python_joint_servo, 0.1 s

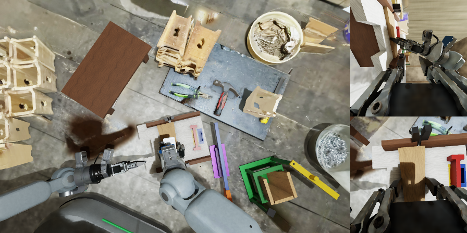R joints -2 56 -82 100 98 -22 40, 382 -33 129, 29 23 -93, 60 -80 0, 60. L joints 77 -50 17 -80 -101 8 49, 281 32 198, 59 -81 0, 0 0 100, 35. Camera 423 -39 1003, 8 4 -100, 41 -91 0
right.servo_j([-0.040, 0.972, -1.428, 1.750, 1.705, -0.388, 0.692])
right.gripper.move(0.060)
left.servo_j([1.343, -0.876, 0.296, -1.398, -1.765, 0.132, 0.856])
left.gripper.move(0.035)

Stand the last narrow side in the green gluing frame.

right.servo_j([-0.033, 0.969, -1.427, 1.757, 1.712, -0.392, 0.696])
right.gripper.move(0.019)
left.gripper.move(0.036)
